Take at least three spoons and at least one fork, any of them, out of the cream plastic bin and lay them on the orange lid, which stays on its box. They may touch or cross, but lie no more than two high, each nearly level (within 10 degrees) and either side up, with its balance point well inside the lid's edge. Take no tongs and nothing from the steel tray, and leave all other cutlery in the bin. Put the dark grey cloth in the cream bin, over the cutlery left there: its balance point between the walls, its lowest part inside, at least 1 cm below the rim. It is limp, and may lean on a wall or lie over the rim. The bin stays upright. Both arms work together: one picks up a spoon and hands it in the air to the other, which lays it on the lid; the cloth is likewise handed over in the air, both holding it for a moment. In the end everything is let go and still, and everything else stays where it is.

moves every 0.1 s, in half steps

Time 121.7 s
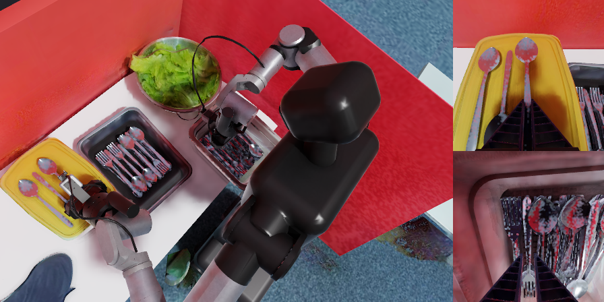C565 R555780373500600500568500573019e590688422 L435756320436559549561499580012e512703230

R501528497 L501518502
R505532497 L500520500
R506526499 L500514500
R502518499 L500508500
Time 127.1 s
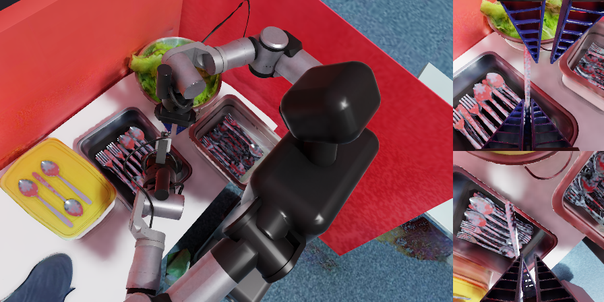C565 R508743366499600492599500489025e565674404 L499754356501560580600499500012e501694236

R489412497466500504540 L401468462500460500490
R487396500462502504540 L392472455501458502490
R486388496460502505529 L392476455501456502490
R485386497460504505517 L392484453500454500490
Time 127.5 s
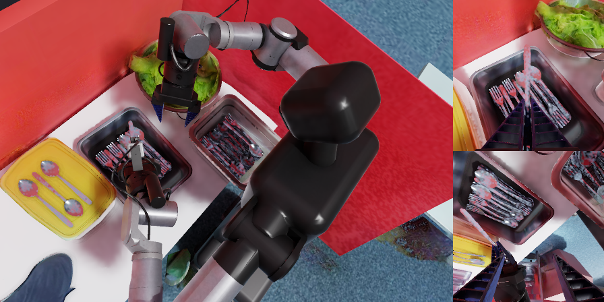C565 R506723364497593465599499489076e568670408 L477748347476559577595500531012e505692230

R486388499460502505506 L392486455500454500490
R487404500466502504500 L395490451500454500490
R488418499471502504500 L398492452500454500490
R492440498480502504500 L400498453500454500490
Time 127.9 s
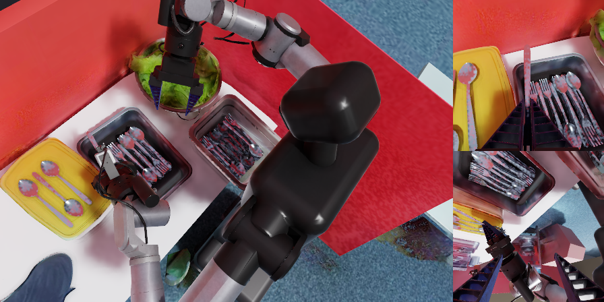C565 R504705364494583444599500489079e568666407 L455747337452560564580500560012e508698230

R493456499486502503500e502476499 L401500455500456500490
R498476501492500502500e502478499 L417518463500462500490
R497494506 L429538468500468500490
L464548483502482499490
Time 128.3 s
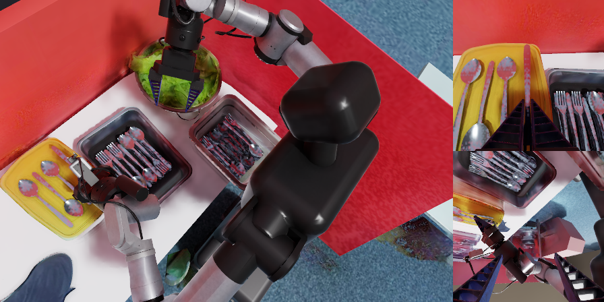C565 R503701364493580440599500488079e568664408 L439751330437559550562500578012e509706235

L485546492500492500490
L498528501
L500512500
hold
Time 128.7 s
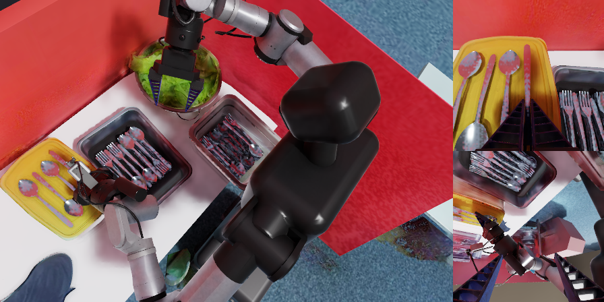C565 R503700364493580440599500488079e568663408 L438756329436560548560500580012e511709236

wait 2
L501510502
L500522500
L502524499
L501518497
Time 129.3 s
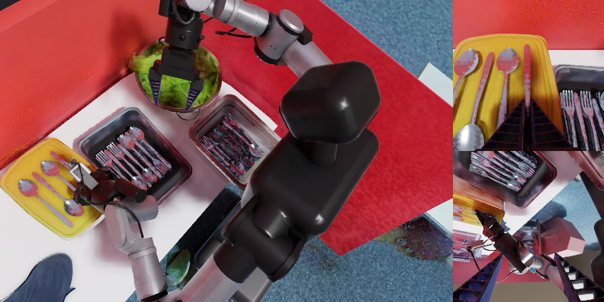C565 R503700364493580440599500488079e568663408 L438759330436559549560500580012e512711237

L502510499500500500514
L501506497500500500513
L503504496499500498511
L501504497
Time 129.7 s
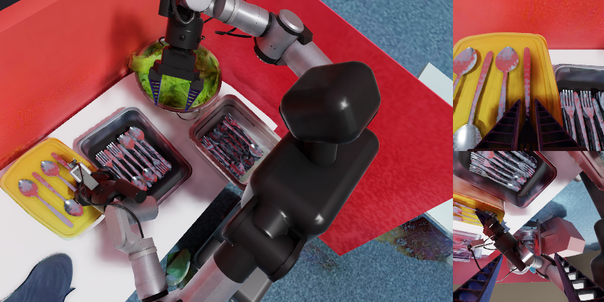C565 R503700364493580440599500488079e568663408 L438760330436559549560499580024e512711237

hold
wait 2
L502480499
L500460500
L496438480499500498500
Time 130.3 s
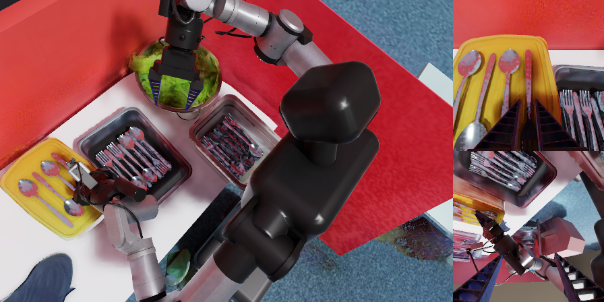C565 R503700364493580440599500488079e568663408 L438755328437561548560499580024e511707235

L496434454497500495500
L491454414494498492540
L490478387490498489540
L489494372489498488533
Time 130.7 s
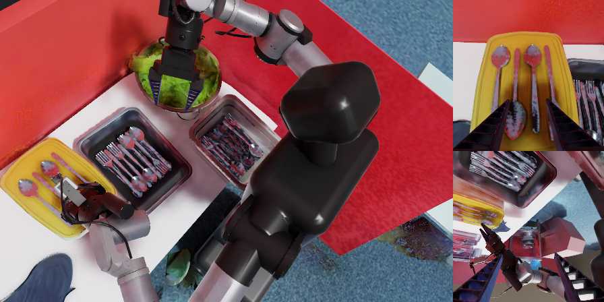C565 R503700364493580440599500488079e568663408 L437748311441567545560499580061e511690224

L486498371489496488513
L485504370488496486500
L485504370488496486500
L484524372489494488500
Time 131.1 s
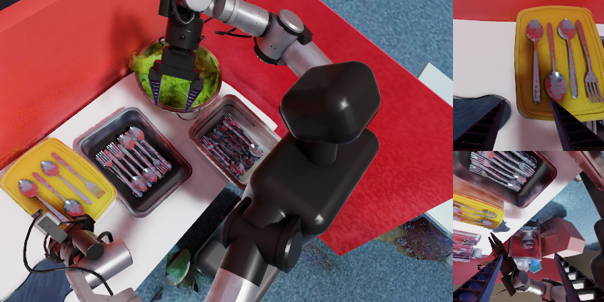C565 R503700364493580440599500488079e568663408 L435749286448576539559499580069e516675217

L486544380489494488500
L492578407493496490500
L491602432494496494500
L499620464497496495500
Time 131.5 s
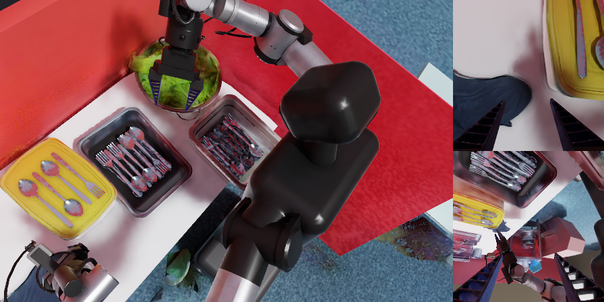C565 R503700364493580440599500488079e568663408 L433766269452581534558500582069e517677217

L499620485
L500606500
L498590501
L496560505
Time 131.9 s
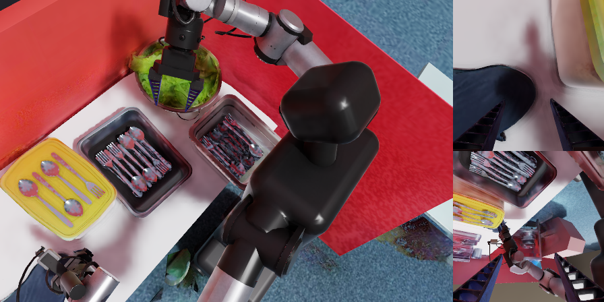C565 R503700364493580440599500488079e568663408 L433786268453582533557499582069e516691221

L498544501
L496518502
L500506500
hold
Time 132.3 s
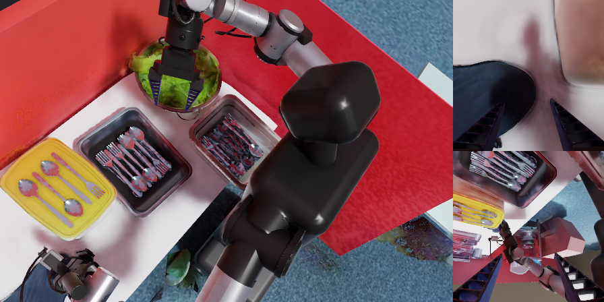C565 R503700364493580440599500488079e568663408 L433790268453582533557499582069e516695223

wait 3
L498504501
L500508500500502500500
L504510498
L504508498
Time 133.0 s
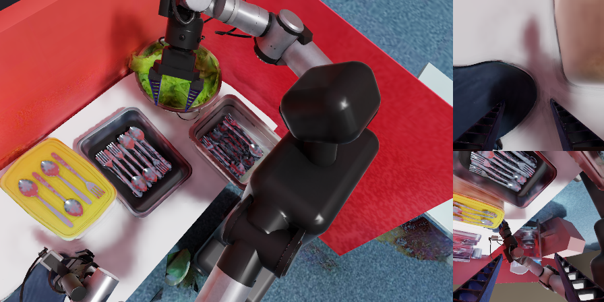C565 R503700364493580440599500488079e568663408 L433791268453581534558500582069e516695223

L503510501
L503512501
L500512500
L500512500
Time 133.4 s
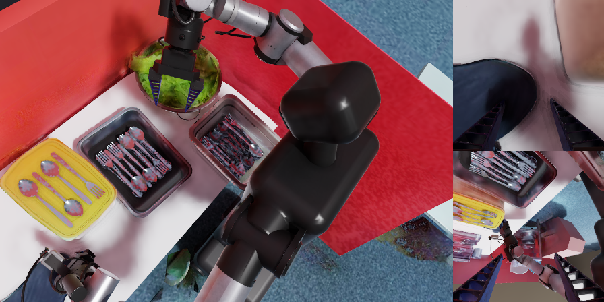C565 R503700364493580440599500488079e568663408 L433793268453581534558500582069e516697224

L500510500
L503510501
L504512500
L500500500
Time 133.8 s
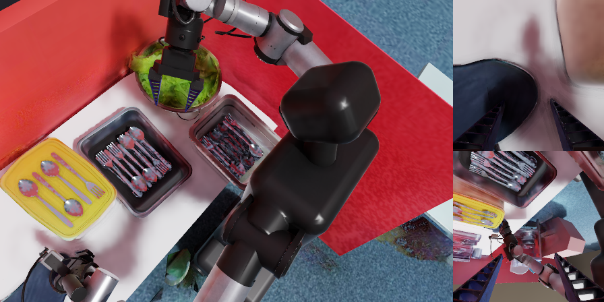C565 R503700364493580440599500488079e568663408 L433794268452581534558500582070e516698224

L500500500500500500500
hold
hold
L503502501500500500460
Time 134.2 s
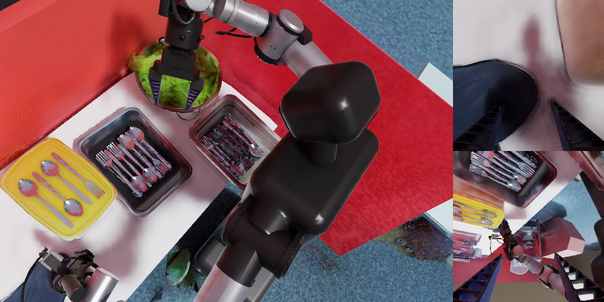C565 R503700364493580440599500488079e568663408 L432794268452581534558500582063e516698224

L503502501500500500460
L503502501500500500460
L504504498499500498463
L504504495499500498474
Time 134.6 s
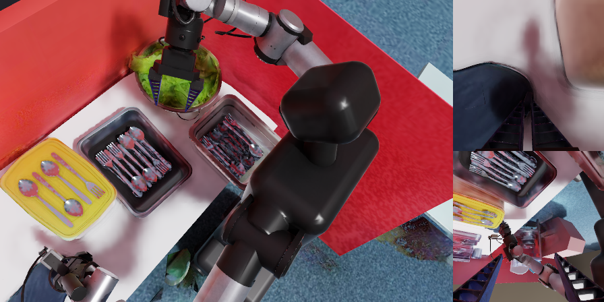C565 R503700364493580440599500488079e568663408 L432793269452580534558500581011e516698224

L504506495499500498490
L504504495499500498490
L503504496499500498490
L503504496
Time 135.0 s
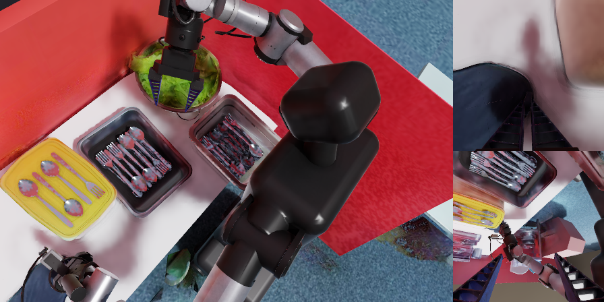C565 R503700364493580440599500488079e568663408 L432793268452581534558500581011e516698224

L503504496
L503504496
L503504496
L504504498
L504504498
L504504498
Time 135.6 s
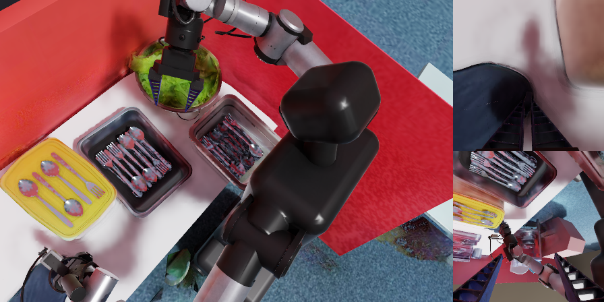C565 R503700364493580440599500488079e568663408 L432793268452581534558500582011e516697224

L504504498
L505490497
L505478497
L503458496500504500490
L498442501
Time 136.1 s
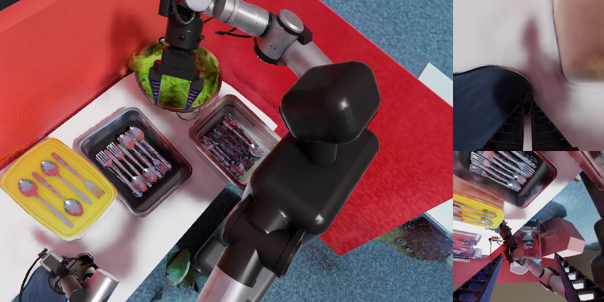C565 R503700364493580440599500488079e568663408 L433788267453581534558499581011e516692222

L499426498501504502490
Re503486501 L504416500501506502490
Re503484501 L504398498501506502490
R501504506 L505388497501506502490
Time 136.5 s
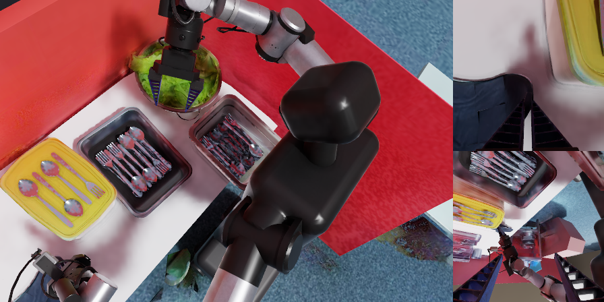C565 R503700364493580440599500488079e569662408 L434771266454581536560499580011e518679217

L505376497499508503490
L509372495499508503490
L505366497502510504490
L504364495502508504490
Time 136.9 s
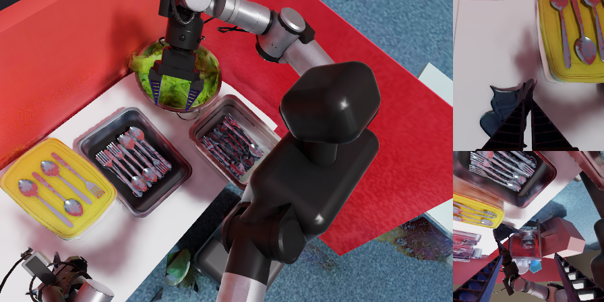C565 R503700364493580440599500488079e569662408 L437745264456581538565499576011e524668213

L503364496502506504490
Re502484499 L504364498502508504490
Re502484499 L504364498502508504490
R500502504 L504362498500508504490
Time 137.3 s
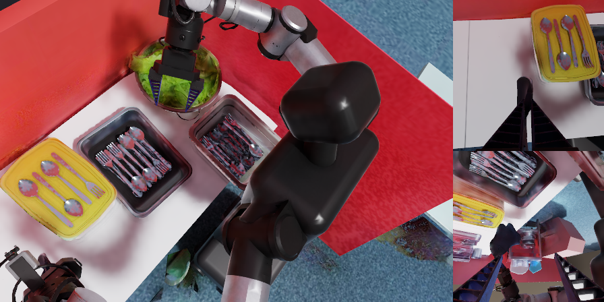C565 R503700364493580440599500488079e569660408 L439719263457581541568499573011e528664212

L513364507500512504490
L518366517502514504490
L531378538502520504490
L542386557502524504490
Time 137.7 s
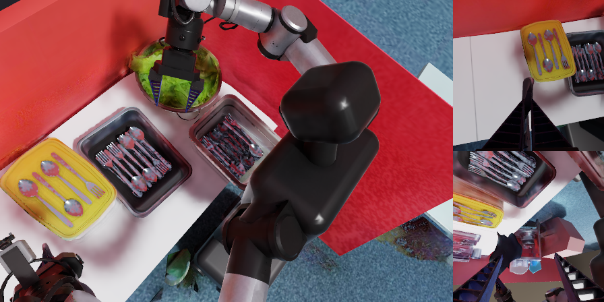C565 R503700364493580440599500488079e569660408 L445694267462581546576499565011e525660213

L556412581502530504490
L564432595502532504490
L571460605501536502490
Re501486497 L574476610501536502490
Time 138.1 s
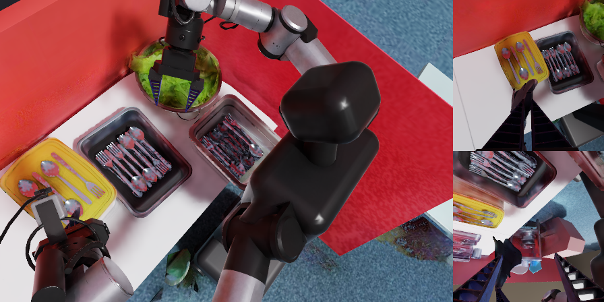C565 R503700363493579440599500488079e569660408 L458683286473580554588499547011e521657216

Re501486497 L576496609499534503490
R500504504 L575502612500534504490
L577508611501536502490
L577510611500536500490
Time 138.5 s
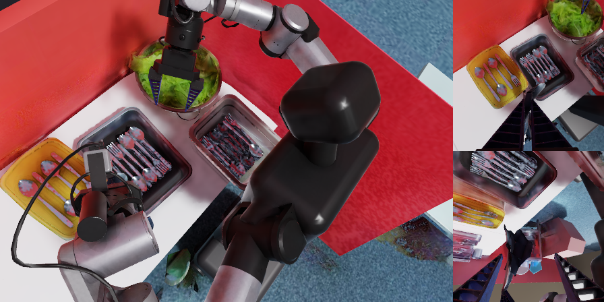C565 R503700364493580440599500488079e570658408 L474684308486580559597499525011e515654220

L576512609500534500490
L576510609501534502490
L572510602501530502490
L568510595500528500490
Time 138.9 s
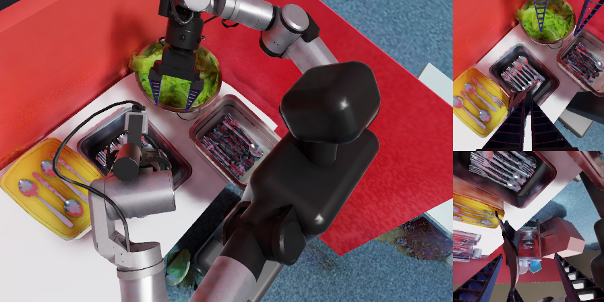C565 R503700364493580440599500488079e570658408 L488687329499580560600499503011e507648229

R499500485 L561508581500526500490
R497500468 L554506571501524502490
R495500444e492490489 L543504559501520502490
R493500427e489490483 L537502548500516500490
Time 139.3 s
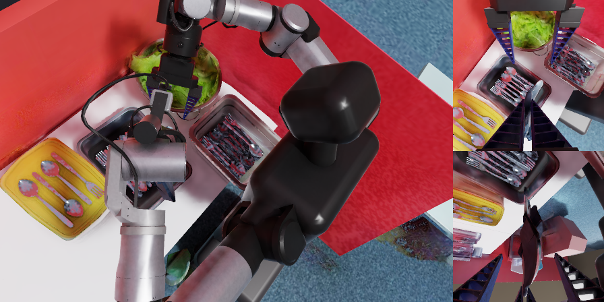C565 R502700356492579440599500487079e569657407 L498689342508580560599499488011e501642238

R494502424 L526500536500510500490
R495502426 L519498528503508501490
R498502445 L511498517
R499502460 L506498506
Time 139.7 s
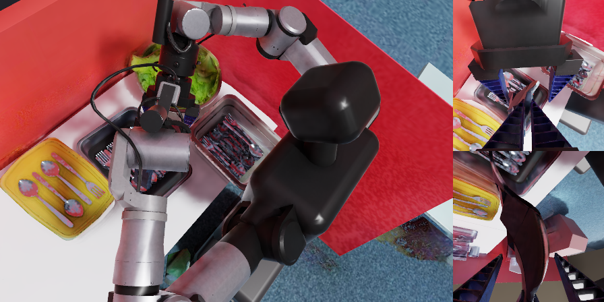C565 R501700343493580440599500488079e567656404 L501689347510579560599499485011e500640242

R498502483502500499460 L504498503
R501502493502500499460 L504498503
R500502500500500500460 L504498503
R500502500500500500460 L504498503
